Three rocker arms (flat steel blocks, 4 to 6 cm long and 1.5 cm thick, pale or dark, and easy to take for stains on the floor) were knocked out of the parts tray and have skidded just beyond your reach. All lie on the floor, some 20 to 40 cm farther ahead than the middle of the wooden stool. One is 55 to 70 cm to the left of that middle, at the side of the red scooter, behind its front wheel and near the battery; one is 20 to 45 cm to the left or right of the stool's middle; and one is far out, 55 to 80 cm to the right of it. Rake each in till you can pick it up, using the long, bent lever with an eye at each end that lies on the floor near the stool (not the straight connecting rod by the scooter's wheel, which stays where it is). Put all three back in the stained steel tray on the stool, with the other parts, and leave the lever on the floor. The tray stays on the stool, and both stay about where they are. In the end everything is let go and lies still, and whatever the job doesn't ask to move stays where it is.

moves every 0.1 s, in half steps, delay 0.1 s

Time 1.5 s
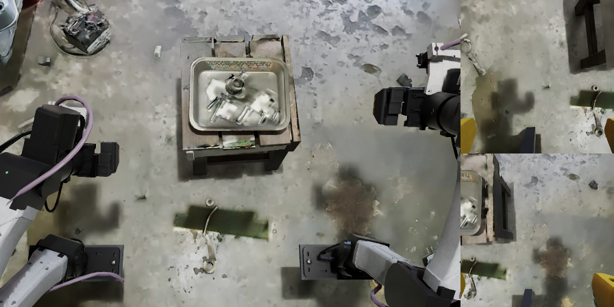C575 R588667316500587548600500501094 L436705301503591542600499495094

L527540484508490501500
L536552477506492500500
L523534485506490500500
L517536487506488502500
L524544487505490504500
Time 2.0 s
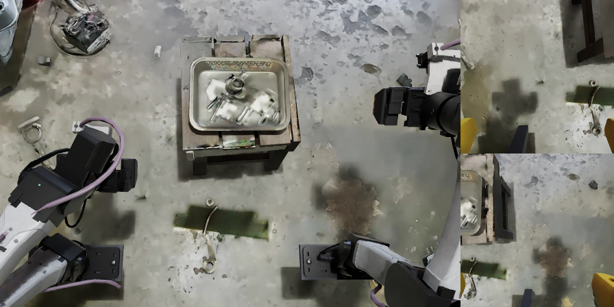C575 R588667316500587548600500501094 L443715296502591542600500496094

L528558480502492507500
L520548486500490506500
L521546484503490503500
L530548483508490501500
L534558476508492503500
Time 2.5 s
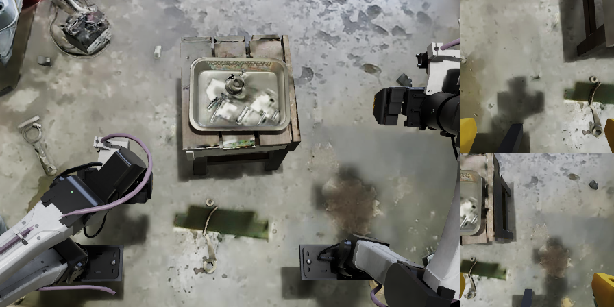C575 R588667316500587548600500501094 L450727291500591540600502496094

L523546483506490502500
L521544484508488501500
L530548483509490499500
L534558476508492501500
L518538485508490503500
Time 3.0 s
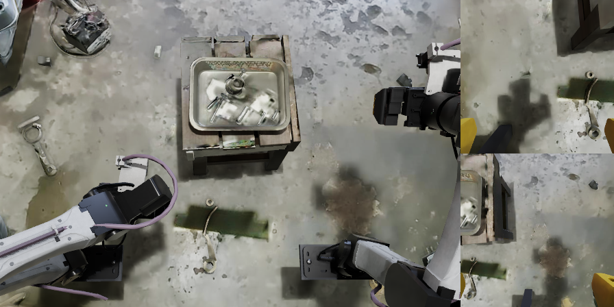C575 R588667316500587548600500501094 L458739285500591541600502496094

L518538485508490501500
L529544485511492500500
L532558475508494501500
L516538485508492503500
L524532487509492499500
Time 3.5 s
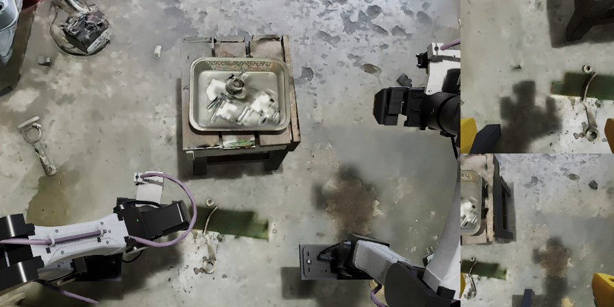C575 R588667316500587548600500501094 L464751279498591542600504496094

L543536488511492493500
L555546482509494493500
L546530489508494495500
L551528489509494493500
L555536484512496491500
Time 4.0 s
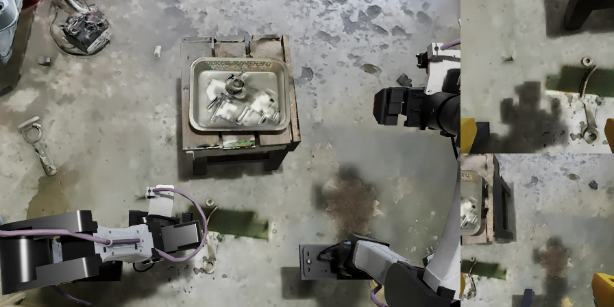C575 R588667316500587548600500501094 L470761274497590543600504498094

L556550474511496493500
L542534483508494495500
L542534483509494493500
L549542477510496491500
L552556468509498493500
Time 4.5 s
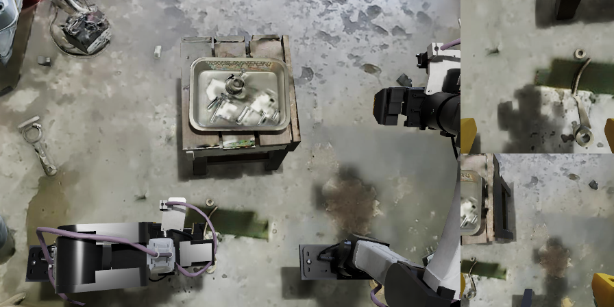C575 R588667316500587548600500501094 L477771269497589545600504499094

L540538478508496495500
L540536478509496493500
L546544474510496491500
L548556466509498493500
L545560463508496495500
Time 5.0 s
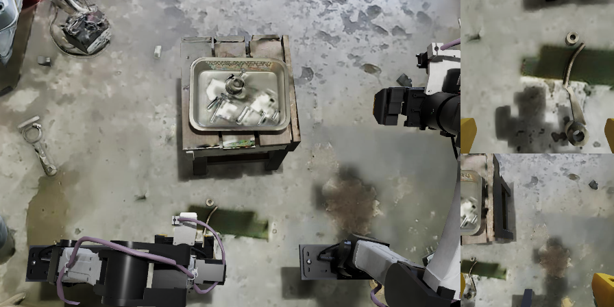C575 R588667316500587548600500501094 L483782261497589546600504498094

L546560461508496495500
L545556463508496495500
L541554464510498495500
L538552467510498495500
L535548468510498495500
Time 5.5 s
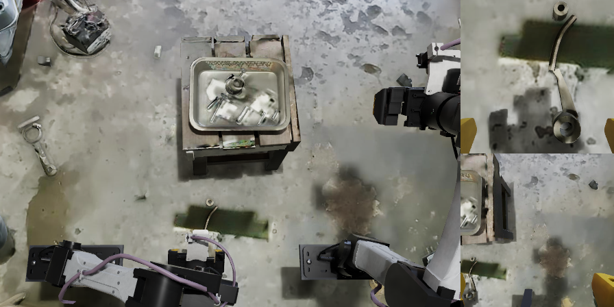C575 R588667316500587548600500501094 L491796252498588548600503499094

L526534480508498495500
L525526484508498495500
L522522487508498496500
L522522487508500496500
L517520489508500496500
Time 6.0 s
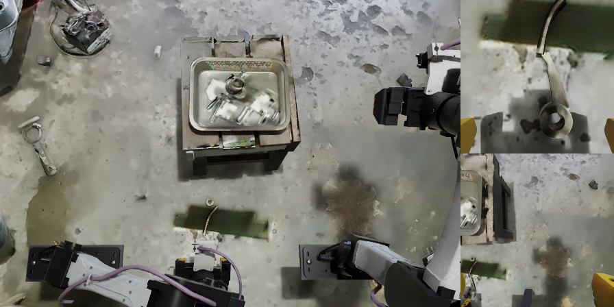C575 R588667316500587548600500501094 L495803248498587549600502500094

L513516492507500498500
L513514494507502498500
L513512492507502498500
L513512492507502498500
L513512492507502498500
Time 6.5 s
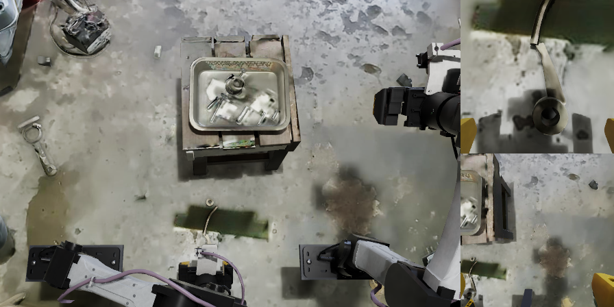C575 R588667316500587548600500501094 L497807245498587550600502501094

L510508497507502498500
L506504500507502498500
L506502502507502498500
L506502502507502498500
L505502504507502498500
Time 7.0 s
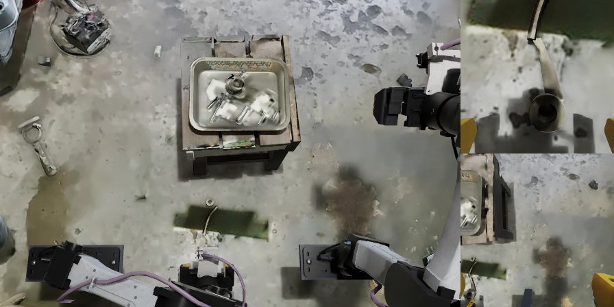C575 R588667316500587548600500501094 L497808244499587550600501501094

L505500504507502498500
L505500504507502498500
L506500502507502498500
L506500502506504500500
L506500502506504500500
L506500502506504500500
L506500502507502498500
L508500503507502498500
L511524504513504498486
L516548504518506498486
L511566504520506499488
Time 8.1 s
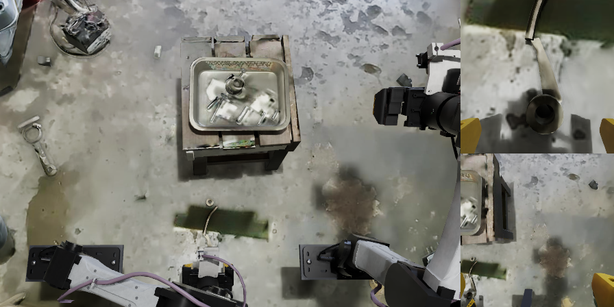C575 R588667316500587548600500501094 L498810244499586552600500501084

L506570506518506498494
L511556506512504496500
L514542503508502495500
L519532500507502492500
L520530499507502492500
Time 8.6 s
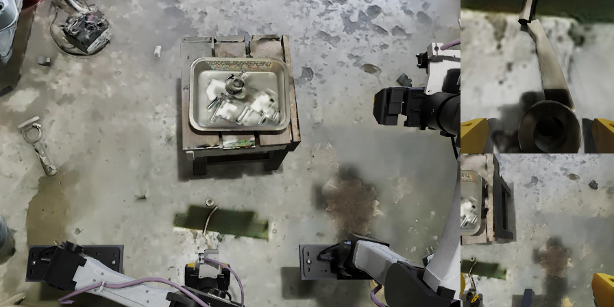C575 R588667316500587548600500501094 L498823244499583556600502500076

L513520500506504494460
L508510501506504496460
L510504502506504496460
L508502503505502498460
L508502503505502498460
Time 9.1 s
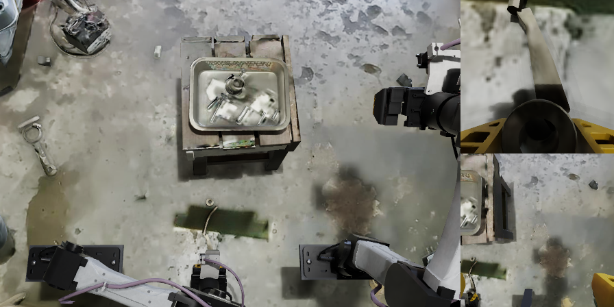C575 R588667316500587548600500501094 L499826244500582557600500500042

L508502501505504498460
L518488498506504496490
L530476494504504495490
L522450497504502495490
L515426501505502493490
L494404521503492492490
L486396540500484489490
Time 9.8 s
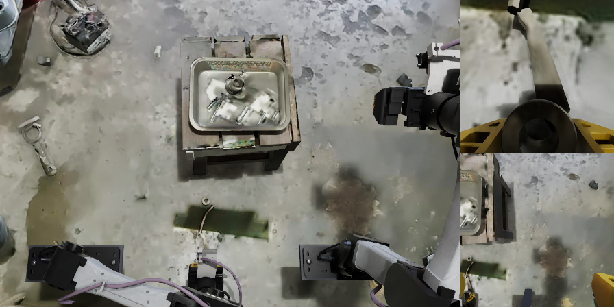C575 R588667316500587548600500501094 L495822245497582557600503500042

L477416547500480487490
L470436555502478490490
L462452552503478492490
L481464536503486492490
L485466537503486491490
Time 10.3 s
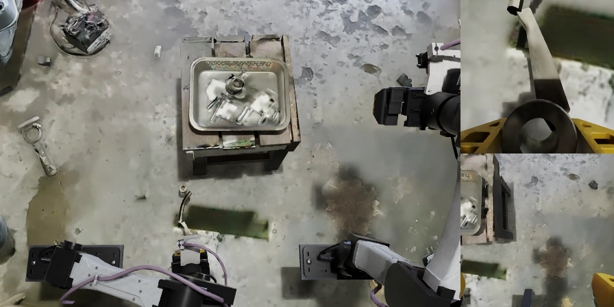C575 R588667316500587548600500501094 L483810254489583554599504514042

L484466543504486489490
L472462554504482489490
L475466546506486494490
L473468550508488496490
L478468556509488493490
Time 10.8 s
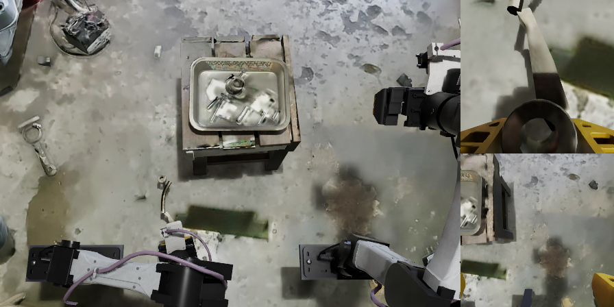C575 R588667316500587548600500501094 L473807261484584551597502526042

L471464568511488493490
L476466560511494498490
L472468564513496500490
L474468571513496498490
L466464581515494501490
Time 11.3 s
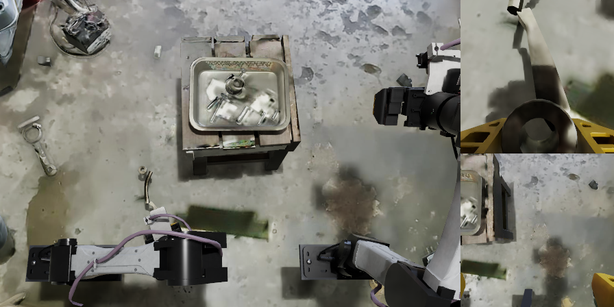C575 R588667316500587548600500501094 L465805270481585548592499538042

L470466570515498505490
L472468573516502508490
L473468582515502505490
L474468578515502505490
L471468568515504512490
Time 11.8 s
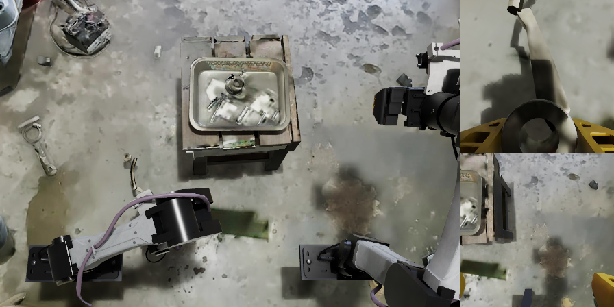C575 R588667316500587548600500501094 L457804282478585547588497548042

L477470558515506512490
L494474547514508507490
L498474535514508507490
L501476526514508507490
L504476525515506505490
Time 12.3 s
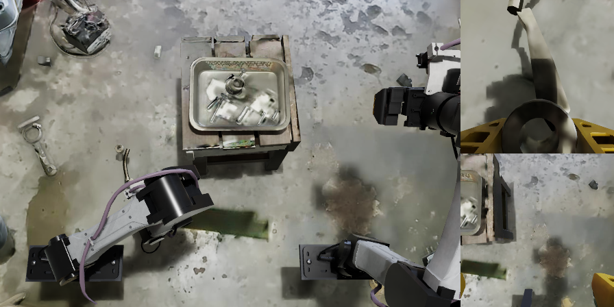C575 R588667316500587548600500501094 L452803287475585547588499548042

L505476527515504505490
L506476525515504505490
L506476525516504504490
L508476526516504504490
L506476525515504505490
L506476525516504504490
L506476525516504504490
L506476525513504505490
L495476537515502505490
L485476548515500505490
L469478569514498507490
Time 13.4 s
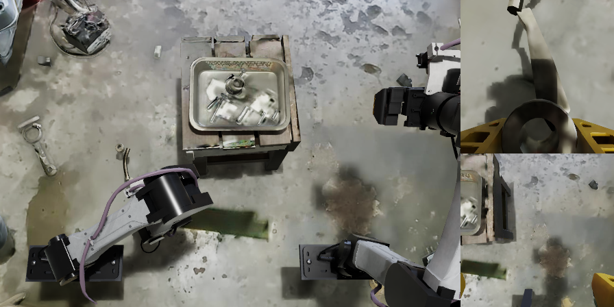C575 R588667316500587548600500501094 L452802289476585548588499548042

L452478580513498511490
L455480567510500514490
L447486559507504517490
L443492563507506517490
L436498572505506517490
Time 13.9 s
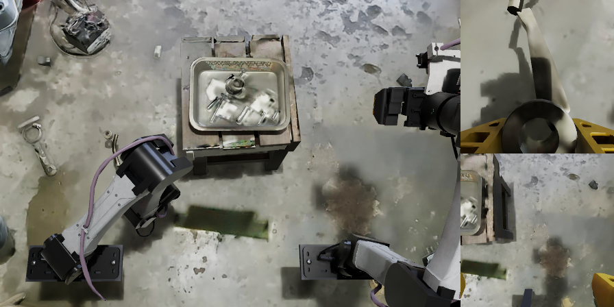C575 R588667316500587548600500501094 L445801301475583549584494554042

L444502548500506519490
L454500551500508517490
L457498565506508513490
L451496582509506510490
L455496565506506513490
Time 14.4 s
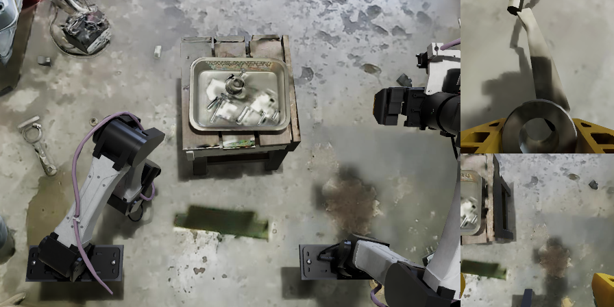C575 R588667316500587548600500501094 L434802312471582550583496556042

L452496557503508514490
L448496562504506512490
L441496574505506510490
L449494565505504510490
L450494563505506510490
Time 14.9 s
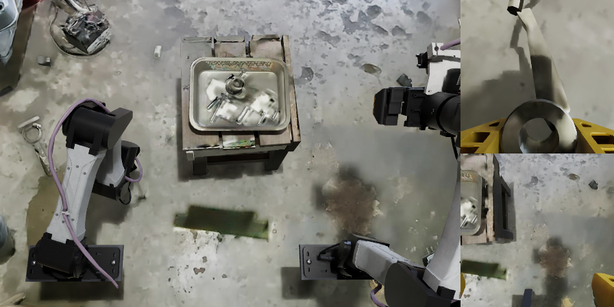C575 R588667316500587548600500501094 L423803322468581550582497557042

L445496565505506510490
L436498572503506510490
L447496558503506510490
L449496558503506510490
L446496561503506510490
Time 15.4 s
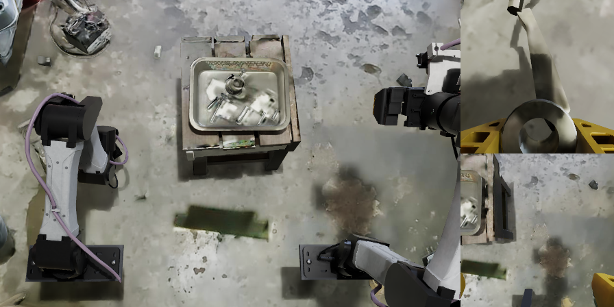C575 R588667316500587548600500501094 L412803332467580551582498558042

L437496575505506508490
L447492564505504508490
L448494562505506508490
L445496565504506508490
L435496574505504508490
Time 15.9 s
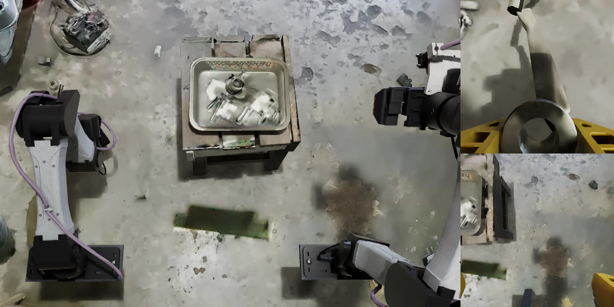C575 R588667316500587548600500501094 L402804341466579551582498558042

L442490566507504509490
L444490567507504509490
L443492569505504508490
L434494578505504508490
L443488569508502507490
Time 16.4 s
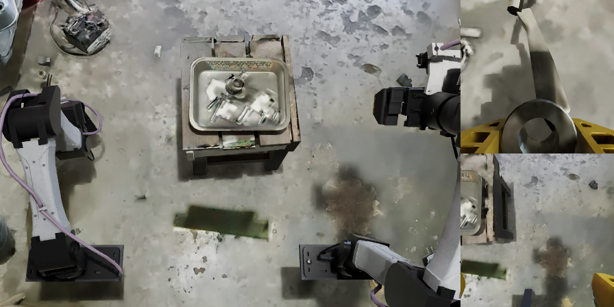C575 R588667316500587548600500501094 L391806351464578551581499558042

L443486571510502508490
L440490572508504507490
L434494578508504507490
L441488568507502509490
L448490562509502510490
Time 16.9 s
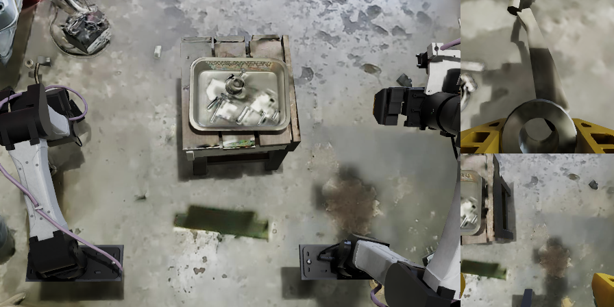C575 R588667316500587548600500501094 L380808361463578551581499559042

L457494559511504510490
L459498553509504510490
L460496545507504509490
L464490542508502507490
L467486543510502508490
